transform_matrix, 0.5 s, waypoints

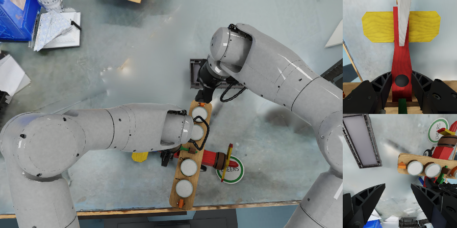R 490 -92 237, 5 24 -97, -98 17 -1, 63. L 334 -1 100, 1 0 -100, 96 -28 1, 40. Camera 120 6 1026, 34 -2 -94, -5 -100 0
right matrix: -0.166 -0.985 0.054 0.490 -0.955 0.174 0.241 -0.092 -0.246 -0.012 -0.969 0.237; gripper: 0.063
left matrix: 0.282 0.960 0.008 0.334 0.960 -0.282 0.004 -0.001 0.006 0.006 -1.000 0.100; gripper: 0.040

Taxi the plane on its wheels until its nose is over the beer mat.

right matrix: -0.167 -0.985 0.053 0.490 -0.955 0.175 0.240 -0.092 -0.246 -0.011 -0.969 0.237; gripper: 0.064
left matrix: 0.277 0.961 -0.001 0.332 0.961 -0.277 0.006 0.000 0.005 -0.003 -1.000 0.099; gripper: 0.052
